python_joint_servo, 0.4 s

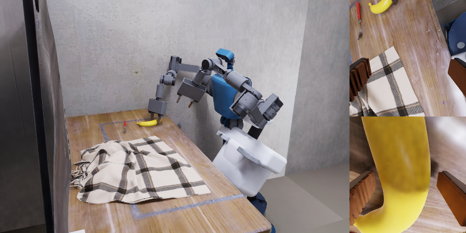R joints 14 66 -86 -91 -82 35, 452 -199 22, 22 12 -97, -47 88 0, 54. L joints -50 62 -90 -129 76 44, 362 101 234, 22 -50 -84, -87 28 -40, 68. Camera 994 1676 771, -32 -88 -34, -94 34 0
right.servo_j([0.240, 1.154, -1.506, -1.590, -1.428, 0.611])
right.gripper.move(0.054)
left.servo_j([-0.875, 1.080, -1.570, -2.248, 1.327, 0.767])
left.gripper.move(0.068)

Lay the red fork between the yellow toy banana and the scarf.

right.servo_j([0.304, 1.155, -1.503, -1.534, -1.458, 0.609])
